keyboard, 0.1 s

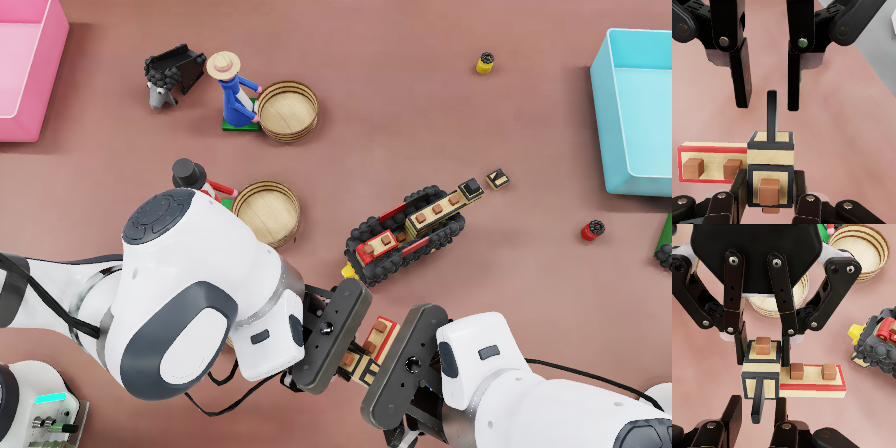R 54 651 47, -39 89 24, 49 -1 87, 27. L 2 694 75, 47 84 -26, -49 1 -87, 32. Camera 896, -2 93 36, 100 2 0

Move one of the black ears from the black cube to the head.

R> a1 f2 x1 L> x32
